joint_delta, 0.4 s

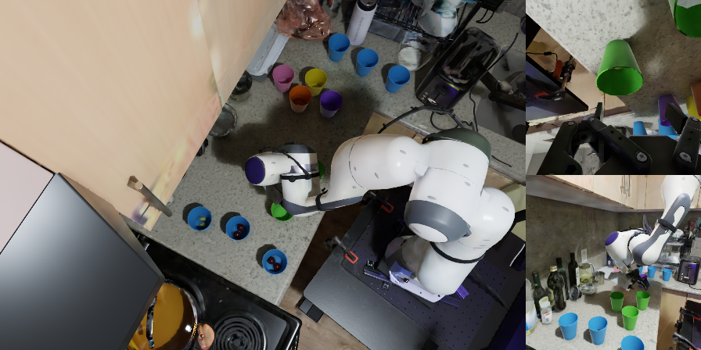R joints 8 11 2 -136 -39 121 148, 425 -38 134, -19 -56 -81, 94 -34 1, 87. Camera 285 389 1424, 17 -22 -96, -79 -61 0

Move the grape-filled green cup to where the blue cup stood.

R511523513511519500515501
